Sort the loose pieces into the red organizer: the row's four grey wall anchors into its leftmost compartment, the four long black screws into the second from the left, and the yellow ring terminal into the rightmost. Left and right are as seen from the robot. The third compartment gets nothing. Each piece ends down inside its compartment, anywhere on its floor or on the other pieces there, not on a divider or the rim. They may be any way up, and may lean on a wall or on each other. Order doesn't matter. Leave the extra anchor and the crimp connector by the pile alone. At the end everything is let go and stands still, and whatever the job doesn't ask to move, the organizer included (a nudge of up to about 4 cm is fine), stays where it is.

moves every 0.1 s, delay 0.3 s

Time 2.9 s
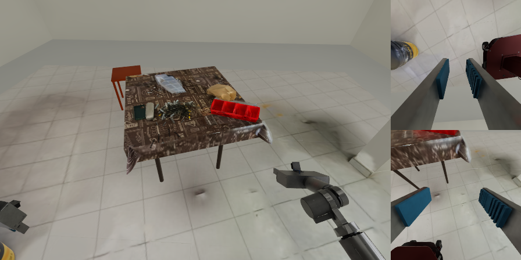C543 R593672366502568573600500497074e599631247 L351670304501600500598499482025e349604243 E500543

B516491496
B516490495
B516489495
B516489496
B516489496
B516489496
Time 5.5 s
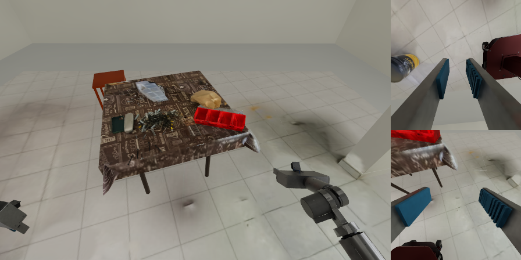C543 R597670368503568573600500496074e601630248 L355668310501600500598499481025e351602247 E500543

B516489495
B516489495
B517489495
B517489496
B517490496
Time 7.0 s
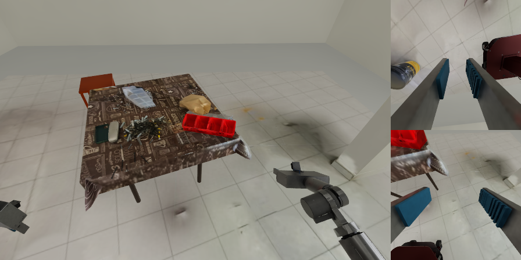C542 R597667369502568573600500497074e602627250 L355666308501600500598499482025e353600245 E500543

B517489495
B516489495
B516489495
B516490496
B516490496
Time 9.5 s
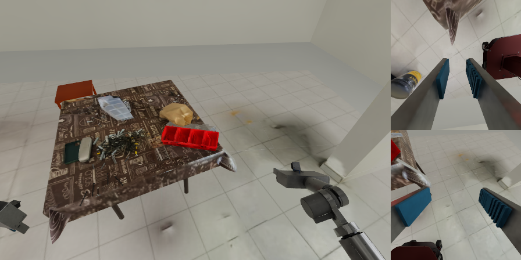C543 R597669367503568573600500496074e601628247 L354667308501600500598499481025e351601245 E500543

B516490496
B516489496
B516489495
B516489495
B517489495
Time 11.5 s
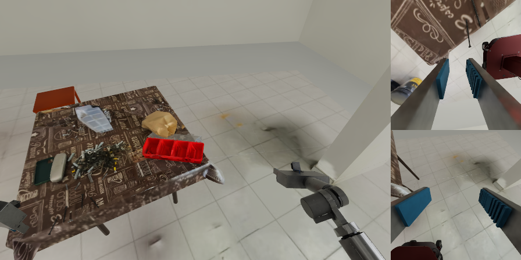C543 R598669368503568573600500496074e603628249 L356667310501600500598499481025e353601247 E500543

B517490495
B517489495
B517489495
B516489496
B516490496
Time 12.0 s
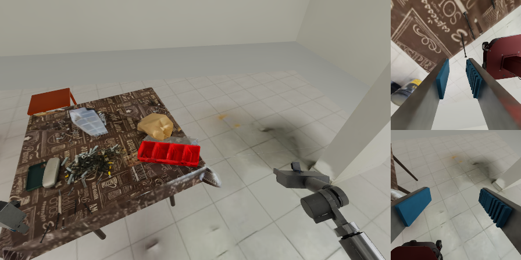C543 R599670371503568573600500496074e603630251 L356668312501600500598499481025e353603249 E500543

B516490495
B516490495
B517490495
B517489495
B517489496
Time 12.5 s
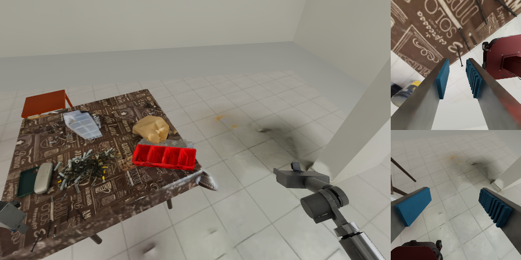C542 R596668370503568573600500496074e600627251 L354666311501600500598499481025e351600248 E500543

B517489496
B517490496
B516490495
B516490495
B516490496
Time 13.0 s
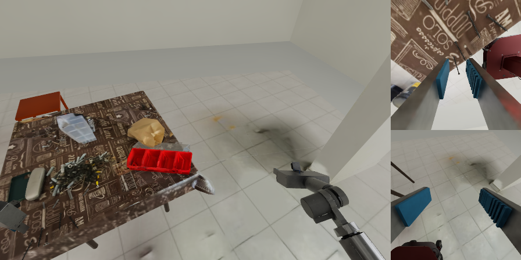C543 R601665373501568573600500498074e607625254 L360664311501600500598499483025e357598248 E500543

B517489495
B517489495
B517489495
B517490496
B516490496
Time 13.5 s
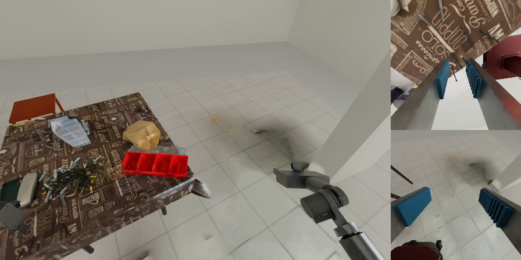C544 R595672366503568573600500496074e599631246 L353670307501600500598499481025e349604244 E500543

B516490496
B516490495
B517489495
B517489495
B517489495
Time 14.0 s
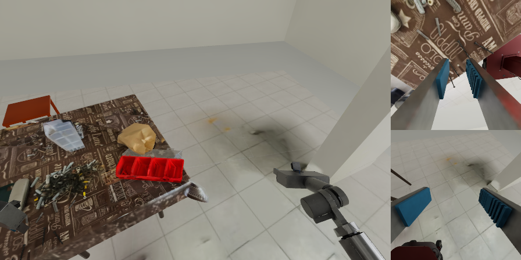C542 R598666370502568573600500497074e603626251 L356664311501600500598499481025e353598248 E500543

B517490496
B517490496
B516490496
B516490495
B516489495
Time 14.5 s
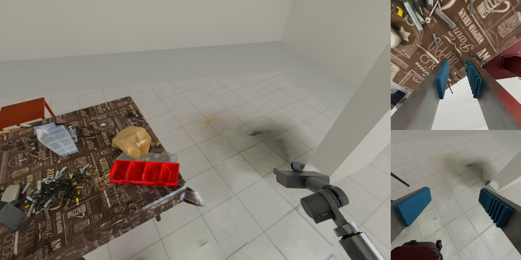C543 R598671369502568573600500497074e604630249 L357669308501600500598499482025e354603245 E500543

B517490496
B517489496
B517490495
B517490495
B517490495
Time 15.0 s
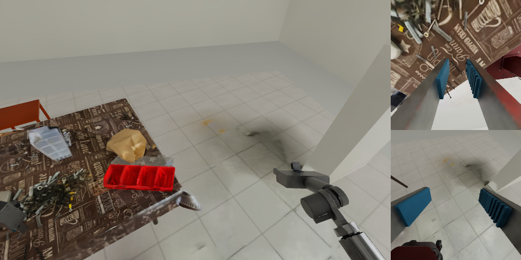C543 R601667367502568573600500498074e606626248 L359665306501600500598499482025e356599243 E500543

B516490495
B516489496
B516489496
B512492497
B508495498
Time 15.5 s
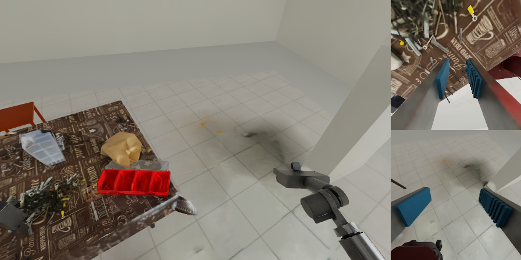C543 R597671371502568573600500498074e602630251 L355669309501600500598499482025e352603246 E500543

B504497499
hold
E762549
E762549
E720520
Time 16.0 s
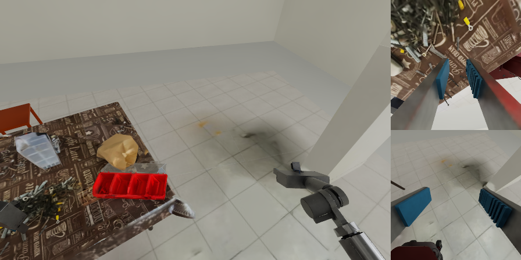C543 R595672369503568573600500496074e599631249 L353670310501600500598499481025e350604247 E510545

E650501
E578500
E521500
hold
hold
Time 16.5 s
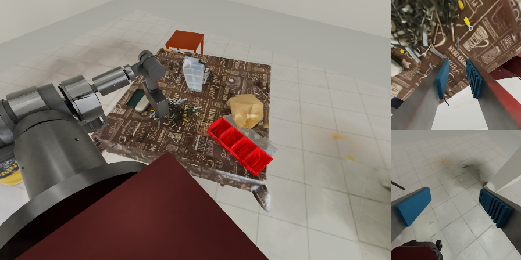C552 R665666251556568547564500423074e580626168 L460664392501600499551499414025e411598353 E549553

L503507501
L507515503
L511525505
L514532506
L513532505501501500500
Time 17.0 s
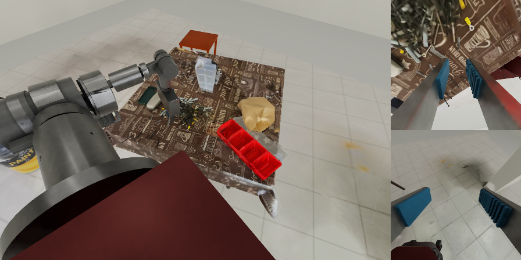C552 R666666239559568543558500419074e575626162 L473667395500600499545499411025e422599359 E552553

L510530504
L505524502
L502517500
L501509500
L500503500
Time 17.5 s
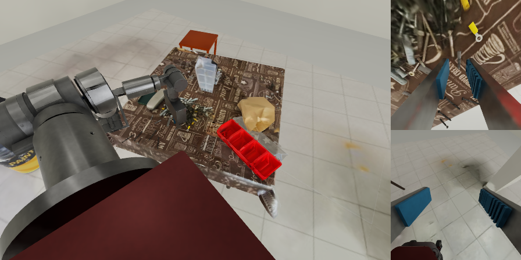C552 R666666239559568543558500419074e575626162 L478683398500600500545500410025e428603358 E552553

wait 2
L500501500
L500502500
L500503500
L501503500
L501502500
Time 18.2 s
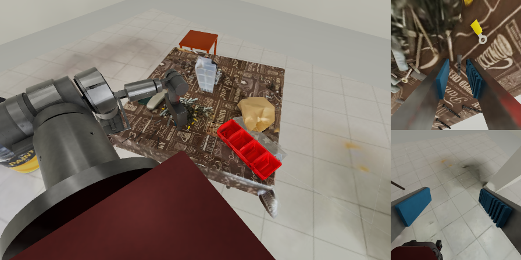C552 R666666239559568543558500419074e575626162 L478685398500600500545500410025e429604357 E552553

L500503500
L500503500
L500503500
L500503500
L500503500
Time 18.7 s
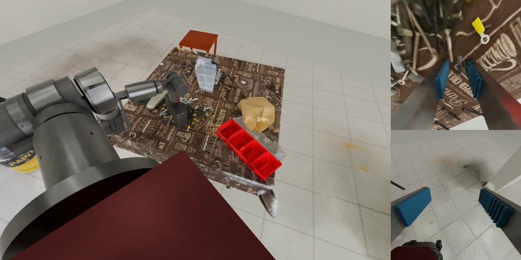C552 R666666239559568543558500419074e575626162 L478687398500600500545500410025e429605357 E552553

L500502500
L500500500
L500500500
L500500499
L500499499
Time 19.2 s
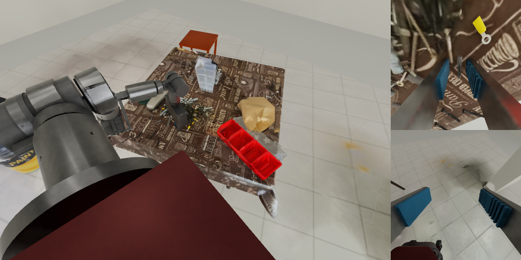C552 R666666239559568543558500419074e575626162 L478687398500600500544500410025e429605357 E552553

hold
L500500500500500500475
L500500500500500500475
hold
hold
hold
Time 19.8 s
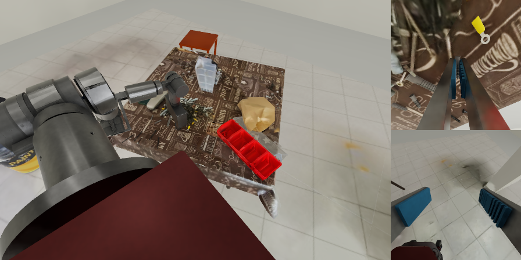C552 R666666239559568543558500419074e575626162 L478687398501600500544500410005e429605357 E552553

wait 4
L501489500
L501477500
L509467500500498500496
L517461498
L532463496500497500496
L542468493500496500496
L553475491500497499496
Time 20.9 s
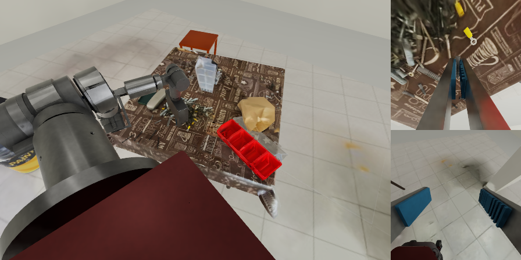C552 R666666239559568543558500419074e575626162 L482675397500600500545500411005e433603359 E552553

L557482491500497499496
L560488491500497499496
L561492490500497500496
L562495490500497500496
L562497490501497499496
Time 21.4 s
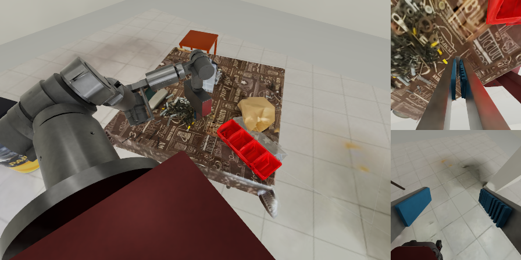C552 R666666239559568543558500419074e575626162 L508663392501600499552499414005e453600362 E552553

L554501491501497499496
L545504492500497500496
L529508495
L517511497
L507508498
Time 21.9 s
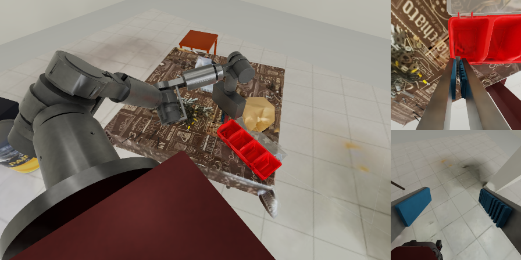C552 R666666239559568543558500419074e575626162 L537663387500600500557499418005e477595359 E552553

L502502499
hold
hold
L500510502
L500521504
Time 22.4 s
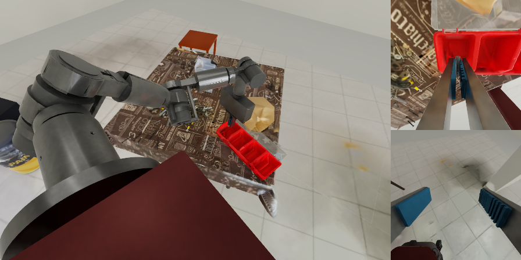C552 R666666239559568543558500419074e575626162 L541666386500600500558499419005e484593357 E552553

L499532505501499499496
L498539505
L496532504
L498521503
L500510502500500500514
L501503500500500500512
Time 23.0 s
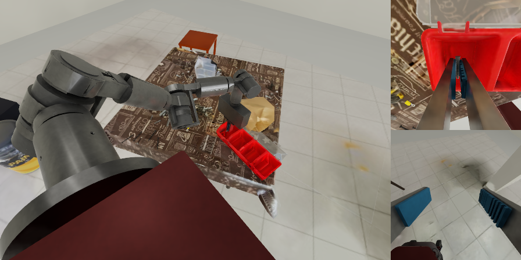C552 R666666239559568543558500419074e575626162 L540682388501600500559500419005e485594355 E552553

L500501500500500500506
hold
hold
hold
L501485498
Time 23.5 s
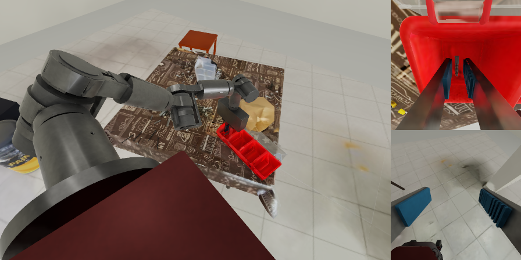C552 R666666239559568543558500419074e575626162 L540684389501600500559500419016e486593354 E552553

L502470497
L500462497
L498459497
L488467500500496500500
L479475504500492500500
L462486509499489501515
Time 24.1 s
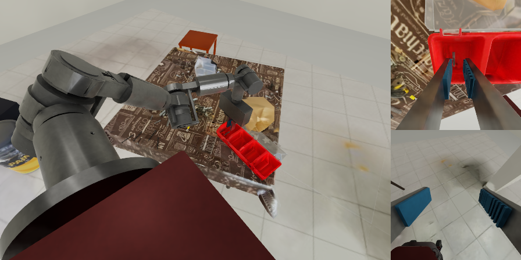C552 R666666239559568543558500419074e575626162 L541669387502600501558500418016e482595356 E552553

L451493512499487500515
L442499515500485500505
L440501516500485501500
L439502515499485501500
L439502515499484500500
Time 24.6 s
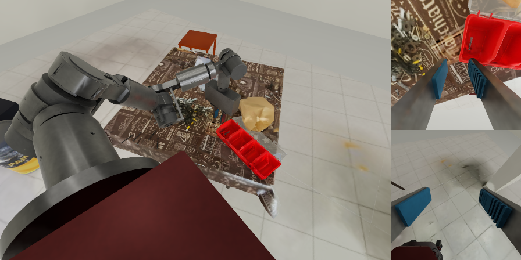C552 R666666239559568543558500419074e575626162 L521661392502600501574499432031e467599360 E552553

L439504516500484500500
L440506516500484501500
L441511515500484501500
L442514514500485500500
L452520512499487500500
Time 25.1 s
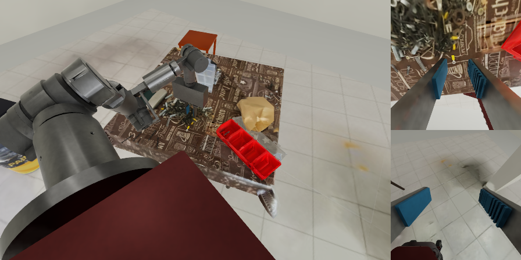C552 R666666239559568543558500419074e575626162 L489663401501600500590499456031e445605359 E552553

L462525509499488501500
L478524505500491500500
L490522502500494500500
L496512501
L499504500
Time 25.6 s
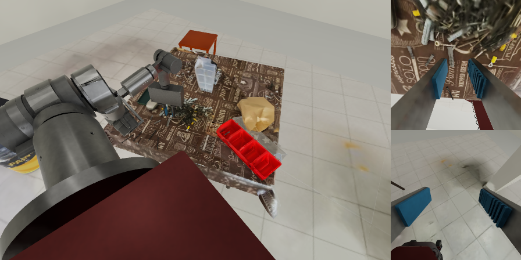C552 R666666239559568543558500419074e575626162 L467673407501600499598499478031e433607355 E552553

hold
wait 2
L499510498
L498521497
L498524498500499500500
L499522499
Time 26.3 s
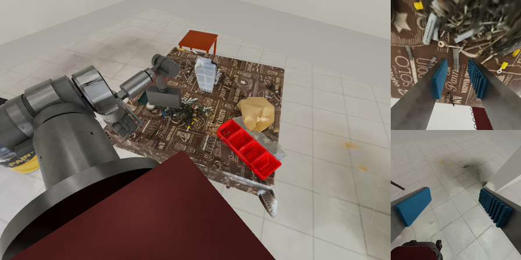C552 R666666239559568543558500419074e575626162 L466678407501600500598499481031e432608353 E552553

L500513500500500500469
L500505500500500500469
L500502500500500500491
L500501500500500500491
L500500500500500500491
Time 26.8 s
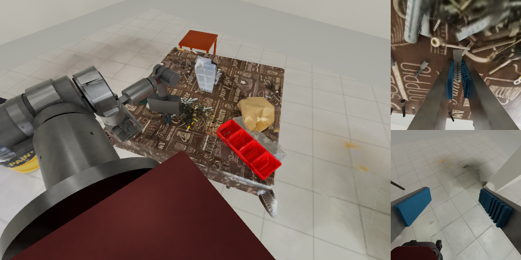C552 R666666239559568543558500419074e575626162 L465686407501600500598499482010e433610352 E552553

hold
L501489500
L502478499500501500491
L510467498500506500491
L517461496500510500491
L531464493501513500491
L543469490501515500491
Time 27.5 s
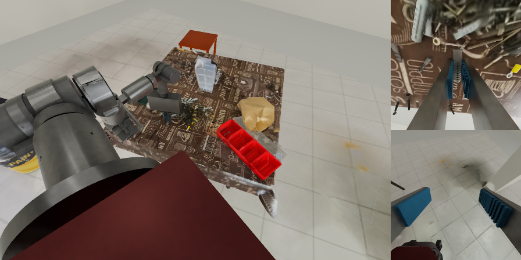C552 R666666239559568543558500419074e575626162 L467679406500600499598500478010e434609353 E552553

L552476488500515499491
L556482486500515499491
L558489485500516500491
L559493485501516500491
L560495485501515499491
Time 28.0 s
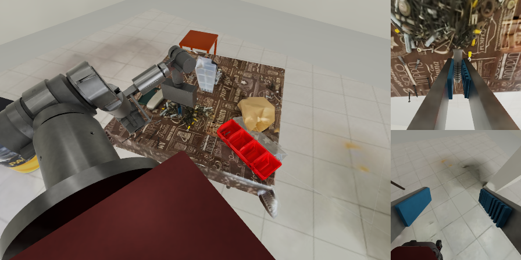C552 R666666239559568543558500419074e575626162 L490664400501600500588499453010e445605358 E552553

L560497485500515499491
L560499486500516500491
L560499486501516500491
L554504487501514499491
L547509488500512499491
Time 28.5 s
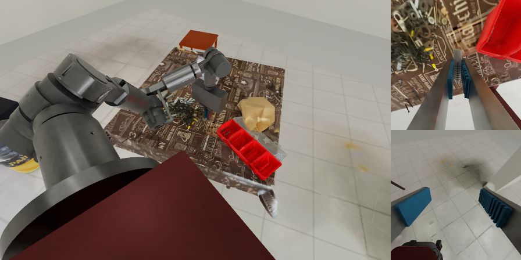C552 R666666239559568543558500419074e575626162 L520662392501600500572499430010e466600359 E552553

L532519491500507500491
L521527494
L510535496
L505538498
L501529499
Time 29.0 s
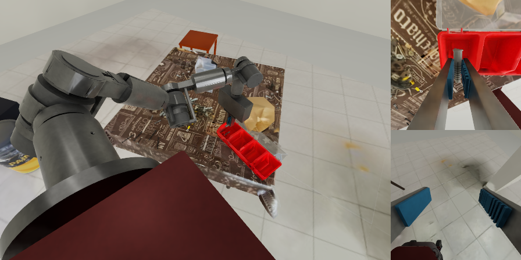C552 R666666239559568543558500419074e575626162 L541670386501600500559499419010e483594356 E552553

L501518499
L501509500500500500514
L501503500500500500513
L501500500500500500508
hold
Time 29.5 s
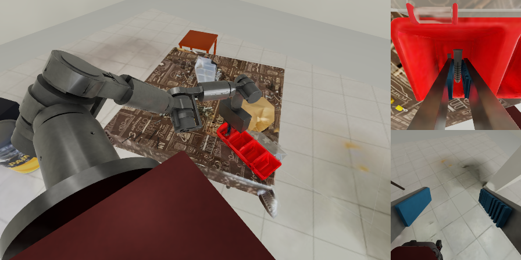C552 R666666239559568543558500419074e575626162 L542683386501600500559499419014e487595352 E552553

hold
hold
L499485500
L498471500
L495463502
L493460503
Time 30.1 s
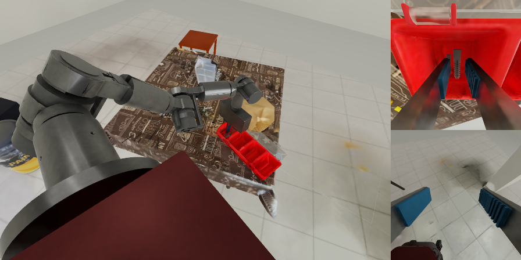C552 R666666239559568543558500419074e575626162 L543680385502600500558499418023e487594353 E552553

L482469505
L471478507
L455489510500500501508
L445496513500500500508
L439500514
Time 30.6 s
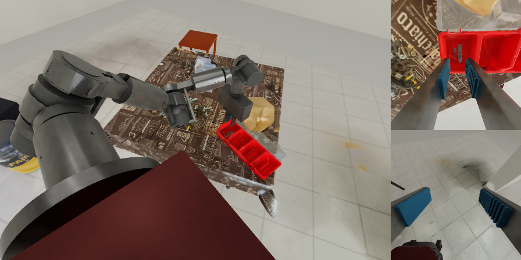C552 R666666239559568543558500419074e575626162 L536663388502600501558500418023e477596357 E552553

L439501513
L439501513
L439501514499500501500
L439502514
L439502514
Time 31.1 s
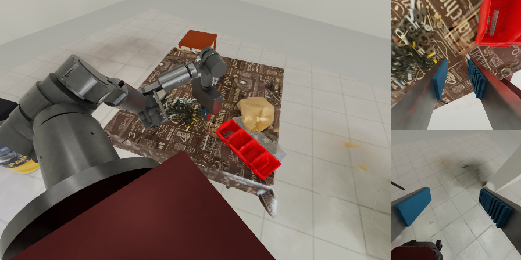C552 R666666239559568543558500419074e575626162 L505661395502600501558500419030e453602360 E552553

L439504513
L440506513
L441511513
L442514513
L452520510500500501500
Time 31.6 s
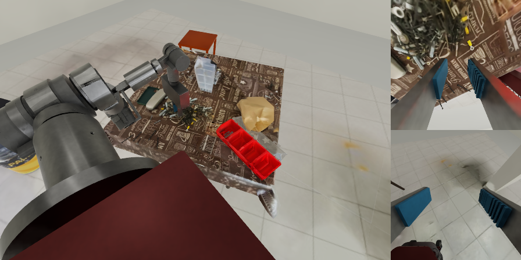C552 R666666239559568543558500419074e575626162 L474663403501600500558499418030e430602359 E552553

L463524508
L479524504
L490522502
L497513501
L499504500
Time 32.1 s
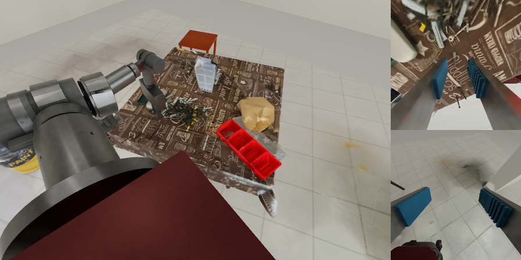C552 R666666239559568543558500419074e575626162 L452673408500600500558500418030e419602354 E552553

hold
hold
L500511499499499500495
L500521499499498500495
L501523499
L501521499
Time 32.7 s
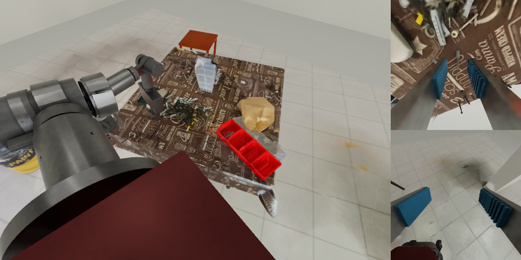C552 R666666239559568543558500419074e575626162 L451678408500600499558499419027e419603353 E552553

L500513499500500500475
L500506500500500500475
hold
hold
hold
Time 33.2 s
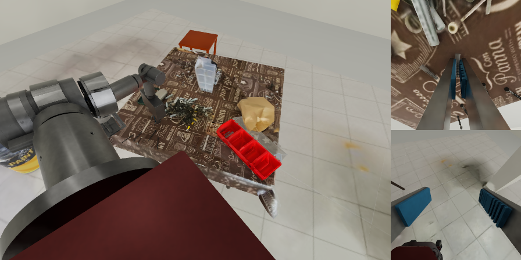C552 R666666239559568543558500419074e575626162 L451687408501600499559499419005e421605352 E552553

hold
L501489500
L501477500
L510467497
L518461496
L532464493
L543468491
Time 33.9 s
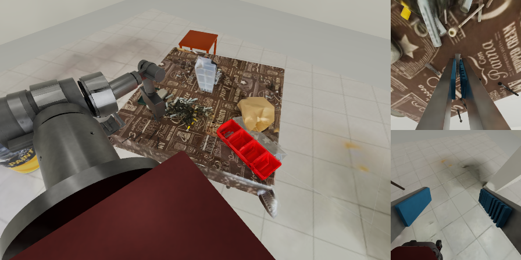C552 R666666239559568543558500419074e575626162 L453679407500600499559499419005e422604354 E552553

L552477489
L556483488
L559489487501501499496
L560492487
L560496487
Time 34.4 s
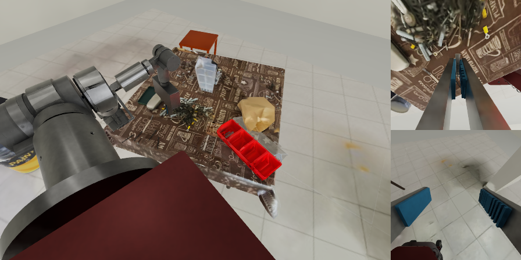C552 R666666239559568543558500419074e575626162 L475664402500600499559499419005e432602359 E552553

L560498487
L561498487
L561499486
L561499486
L561499487
